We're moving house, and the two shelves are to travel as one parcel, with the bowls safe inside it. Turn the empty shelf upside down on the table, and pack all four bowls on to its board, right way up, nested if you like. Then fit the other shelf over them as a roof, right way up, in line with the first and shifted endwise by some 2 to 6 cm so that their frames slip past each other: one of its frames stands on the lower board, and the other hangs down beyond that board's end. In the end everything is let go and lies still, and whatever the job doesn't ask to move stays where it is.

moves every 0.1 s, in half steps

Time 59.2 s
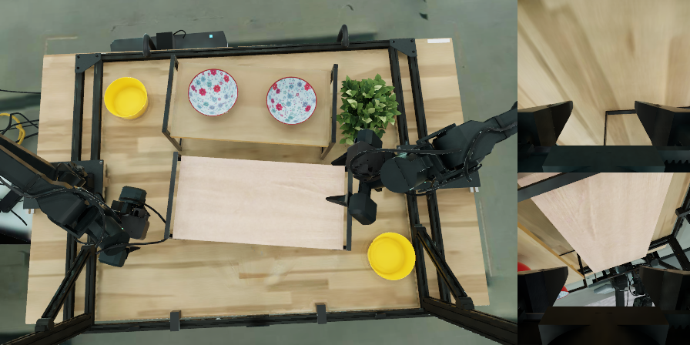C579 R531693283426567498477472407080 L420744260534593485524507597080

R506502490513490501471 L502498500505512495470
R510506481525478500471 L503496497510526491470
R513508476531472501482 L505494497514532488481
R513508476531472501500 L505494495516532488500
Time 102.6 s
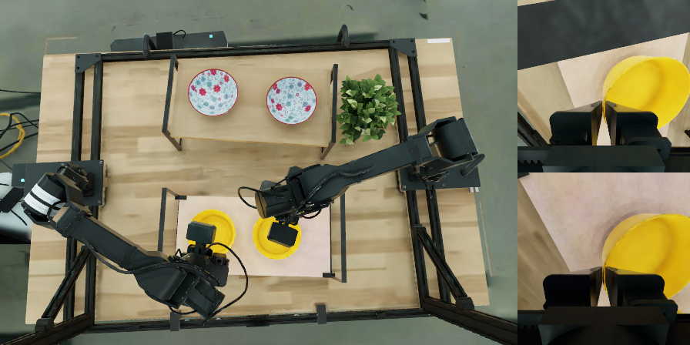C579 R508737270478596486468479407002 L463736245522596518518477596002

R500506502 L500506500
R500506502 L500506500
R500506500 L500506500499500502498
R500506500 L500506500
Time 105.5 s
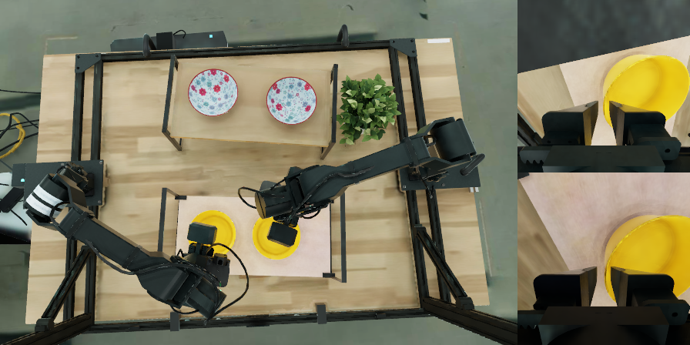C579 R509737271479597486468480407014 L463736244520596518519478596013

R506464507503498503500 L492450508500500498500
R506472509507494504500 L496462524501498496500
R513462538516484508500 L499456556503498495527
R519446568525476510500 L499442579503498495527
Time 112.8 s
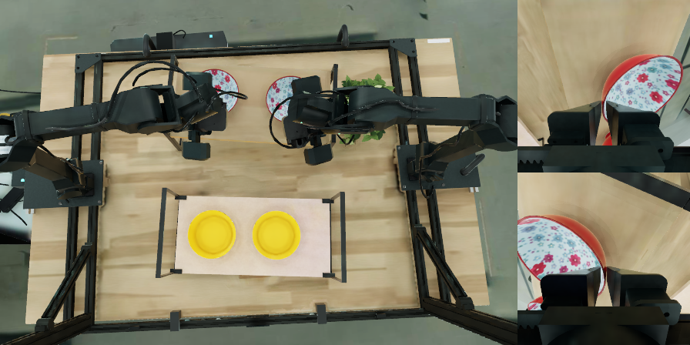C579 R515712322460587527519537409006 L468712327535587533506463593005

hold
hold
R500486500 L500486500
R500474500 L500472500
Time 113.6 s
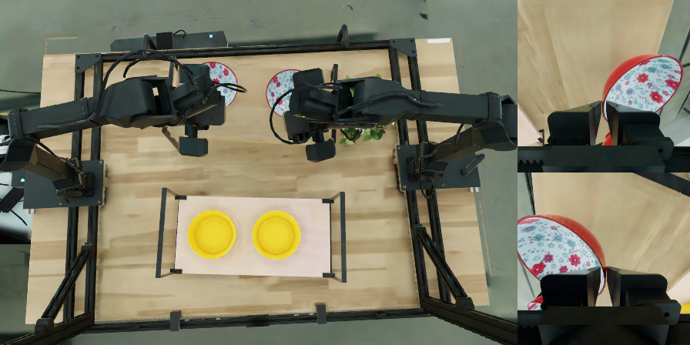C579 R515703322460587527519537409006 L468703326535588533506463593005

L500500500
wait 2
R500500490 L499500488
R497500478 L498502476
R497502472 L499500469
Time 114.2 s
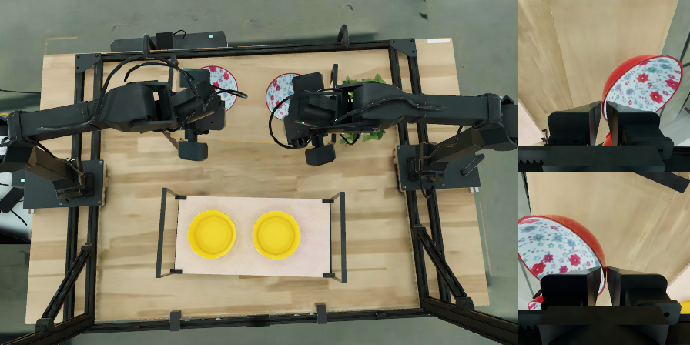C579 R515703319460587527519537409006 L468703323535588533507463593005

R497502472502500500496 L499500471
R497500472 L499502469502498501496
R495500472 L499500471
R495500472 L499500471
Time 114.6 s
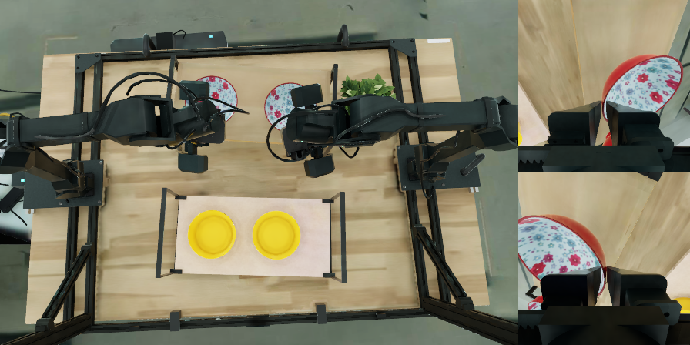C579 R514703314460587528519538409006 L468703317535587534506462592005

R498502474 L500500473
R498502474 L497502472
R496500474 L497502472
R495502472502500501496 L499502471
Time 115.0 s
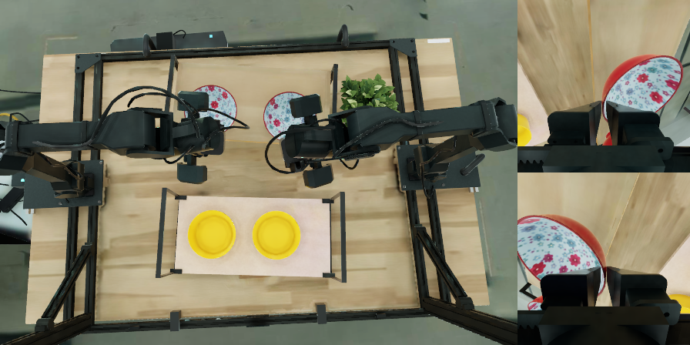C579 R514704308460587528519538409006 L468704312535587534506461592005

R495502472 L499502471
R497502472 L499502471
R498502474 L499502471
R496502474 L499502469502500500496
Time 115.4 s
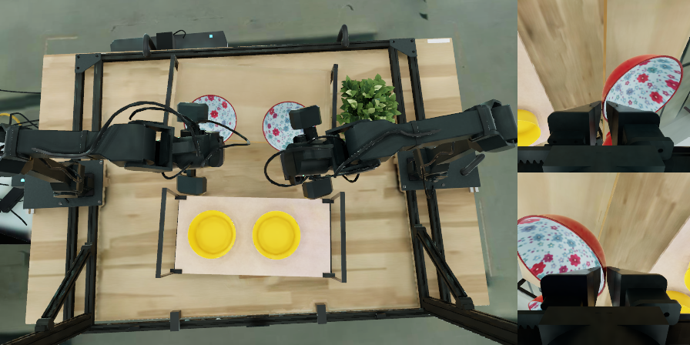C579 R513704303459587529519539410006 L468704306535587535506461592005

R496502474 L499500471
R495502472 L499504471
R496502474 L500504473
R498504474 L499504471
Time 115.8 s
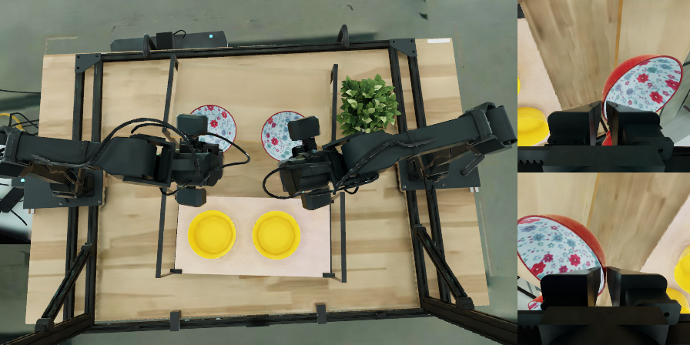C579 R512705297459587529519539410006 L468705300535587535506460592005

R497504472 L497504472
R497504472 L499504471
R495504472 L499504471
R496504474 L499504471
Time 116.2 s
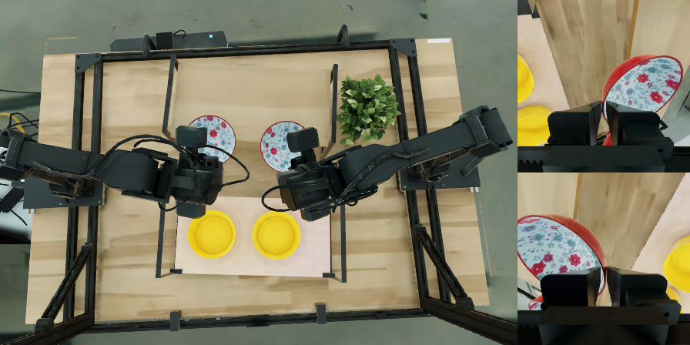C579 R512706291459587529519539410006 L467706294535587535506460592005

R498504474 L499504471
R498504474 L500504473
R496506474 L500504473
R496506474 L499506471
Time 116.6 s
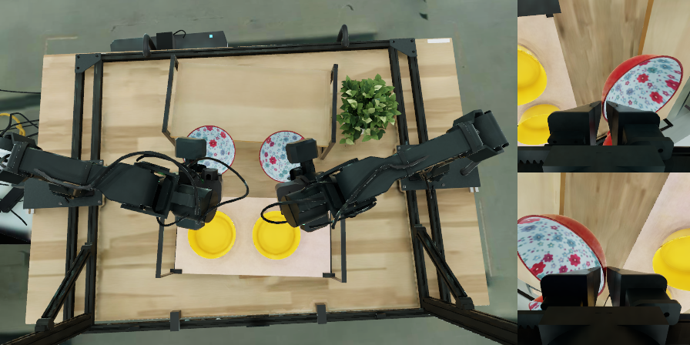C579 R511707286459586529519539410006 L467707289535587535506460591005

R495506472 L501506471
R495508472 L499506471
R497506472 L499506471
R498506474 L499506471
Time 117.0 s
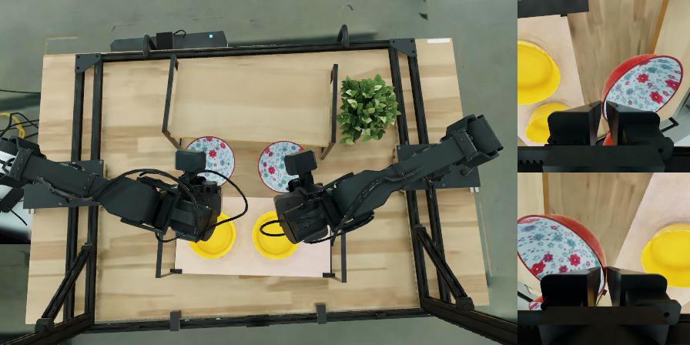C579 R510709281459586529519539410006 L467708283535586536506460591005

R496506474 L502506473
R496508474 L502506473
R496508474 L500508473
R496508474 L500508473
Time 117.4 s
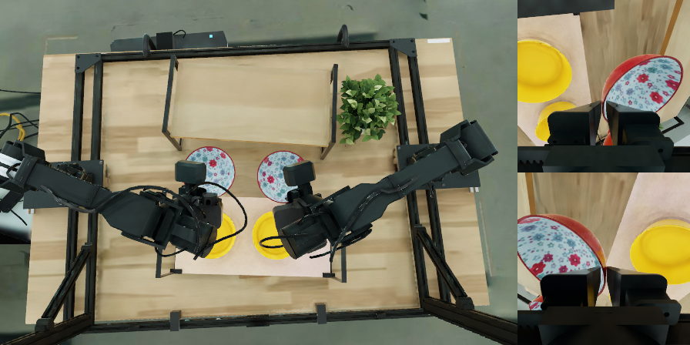C579 R510710275459586530519540410006 L467710277535586536506460591005

R498508474 L499508471
R496508474 L499510471
R496508474 L500508473
R498510474 L500508473
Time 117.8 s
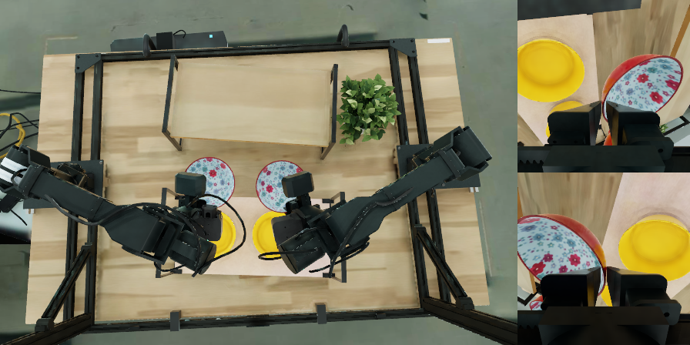C579 R509712270459586530519540410006 L466712272535586536506460591005

R498508474 L500508473
R496508474 L500508473
R496510474 L500508473
R496512474 L500510473
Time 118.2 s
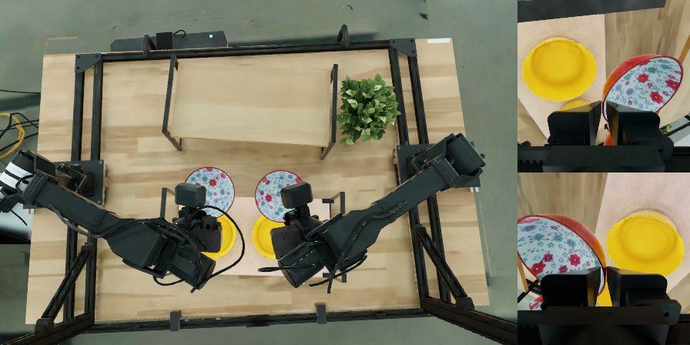C579 R508714265459586530519540410006 L466713266536586536506459591005

R498510474 L500510473498500500496
R496508474500500498496 L499510471
R498510474 L500510473
R498510474 L499510471
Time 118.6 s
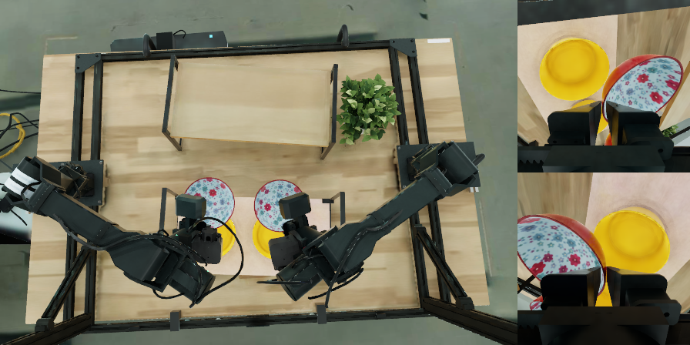C579 R508716260460587529519539410006 L466716261535587535506460591005

R498510476 L500508475
R496510476 L502508475
R496512474 L500510473
R496514474 L500514473
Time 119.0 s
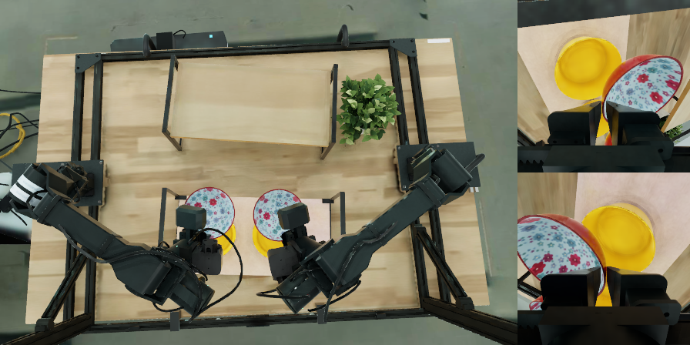C579 R507719255460587529519539410006 L466718255535587535506460591005

R498512476498500500496 L500512473498500499496
R496512476 L500512473
R496512474 L502510473
R496512474 L499512471
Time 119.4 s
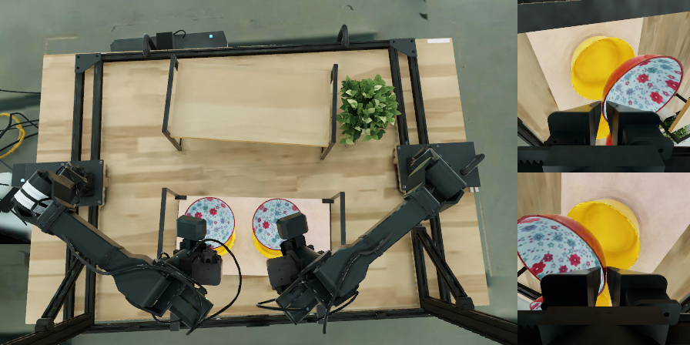C579 R507722250460587529519539410006 L466721250536587535506461592005

R496510476 L500512473
R497514480 L501514479498500500496
R498516484498500500496 L500514484
R499516486 L501516485
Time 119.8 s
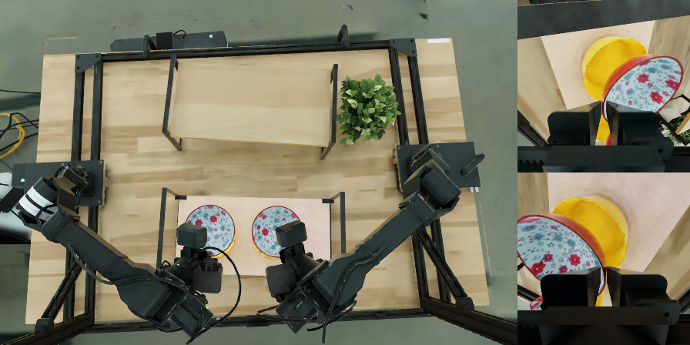C579 R506725246460587528519538410006 L466724246535587534507461592005

R498514490 L501514485
R501514494 L500514492
R500516498 L500514498
R500514498 L500514500
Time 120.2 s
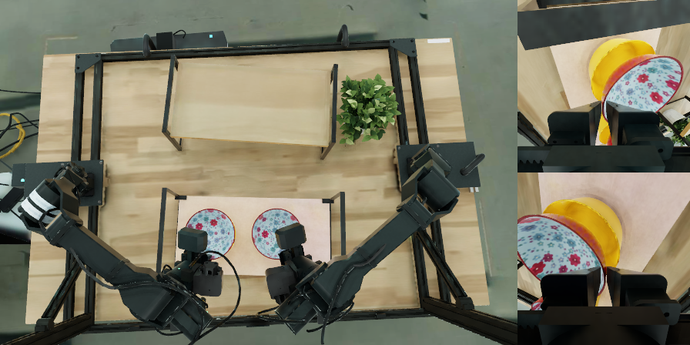C579 R506728245460587528519538409006 L465727245535587534507462592005

R500512500 L500514500
R500510500 L500512500
R500510500 L502510500
R500510500 L502508500
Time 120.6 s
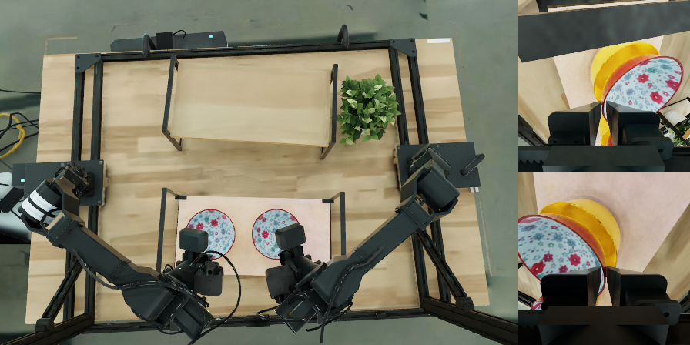C579 R506730245460587528519538409006 L465729244535587534507462592005

R500510500 L500508500
R500508500 L500508500
R500506500 L500508500
R500508502 L500506500
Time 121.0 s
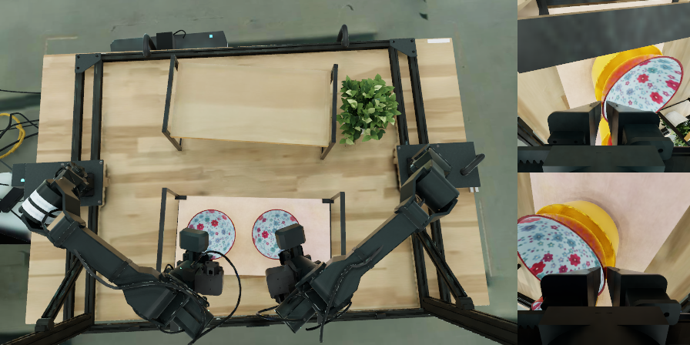C579 R506731245460587528519538409006 L465730244535587534507462592005

R500508502 L500506500
R500506500 L500504500
L500506500
R500504500 L500504500
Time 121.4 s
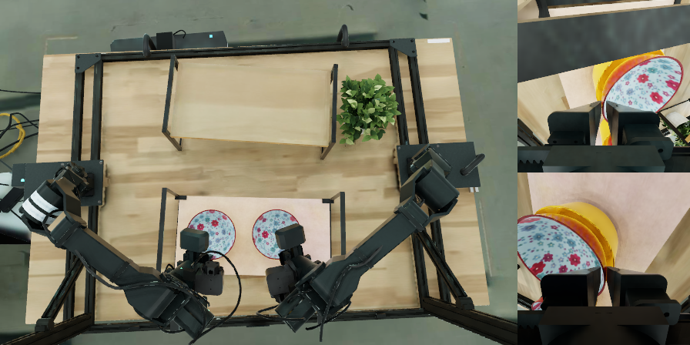C579 R506732245460587528519538409006 L465731244535587534507462592005

R500504500 L500506500
R500506500 L500504500
R498504500 L500506500
R500506500 L500504500
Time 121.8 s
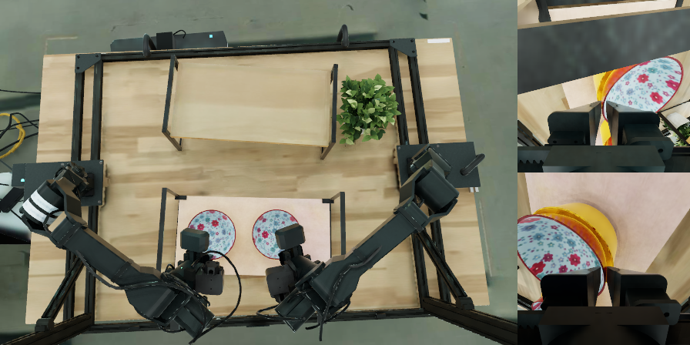C579 R506733245460587528519538409006 L465732244535587534507462592005

R500506500 L500506500
R500506500 L500504500
R500504500 L500504500
hold
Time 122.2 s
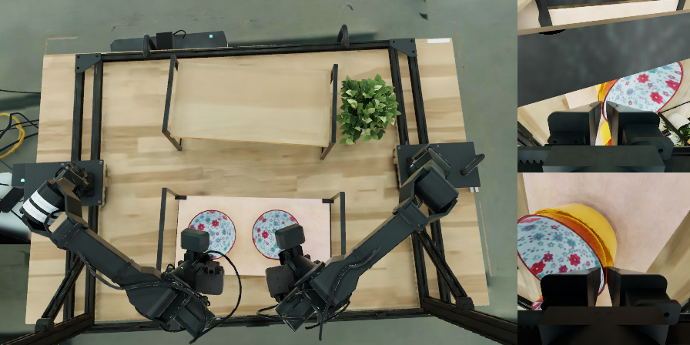C579 R506734245460587528519538409006 L465733244535587534507462592005

hold
hold
hold
R500502502500500498514 L500500502500500500514
R500500500500500498510 L500500500500500500510
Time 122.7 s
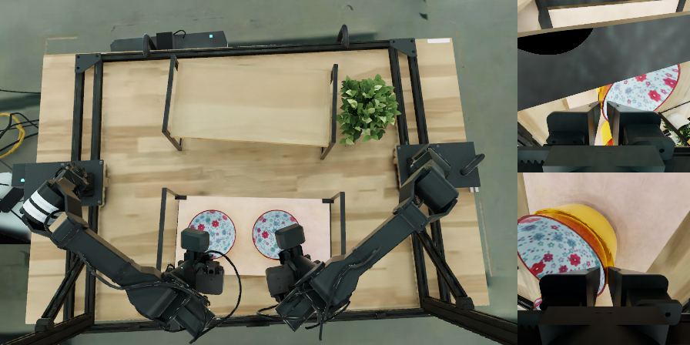C579 R506734245460587528519538409011 L465733245535587534507461592011

R500502500500500500507 L500500500500500500507
hold
hold
hold
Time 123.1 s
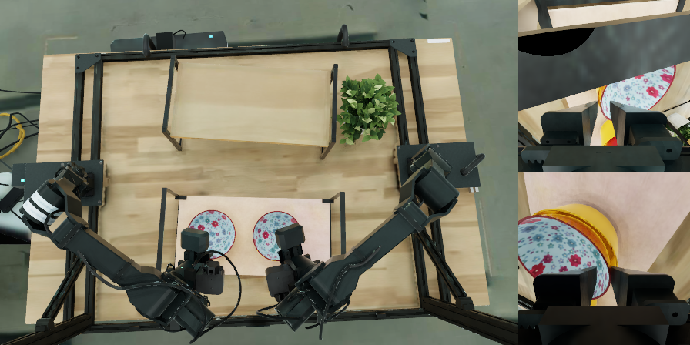C579 R506734245459587528518538409014 L465733245535587534507461592015

R507486496 L492480492499502502500
R514472490 L482458486
R512470491500498498500 L486458495499510504500
R507476496500496498500 L494470508499514504500
